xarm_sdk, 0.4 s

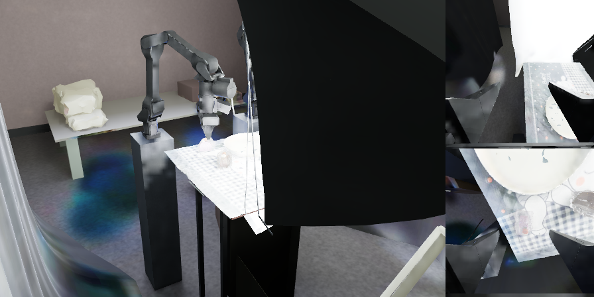R 254 -120 79, -3 -1 -100, 94 -34 -2, 86. L 355 250 295, 79 -1 -61, -1 -100 2, 86. Camera 1393 -681 570, -80 44 -40, 48 88 0
right.set_servo_cartesian([254.0, -120.4, 78.6, -178.6, 1.1, 70.2])
right.set_gripper_position(850)
left.set_servo_cartesian([355.0, 249.8, 295.1, 178.4, -52.2, 0.9])
left.set_gripper_position(850)

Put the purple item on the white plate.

right.set_servo_cartesian([255.0, -119.8, 67.3, -178.7, 1.1, 70.4])
left.set_servo_cartesian([355.0, 249.8, 295.1, 178.4, -52.3, 1.0])
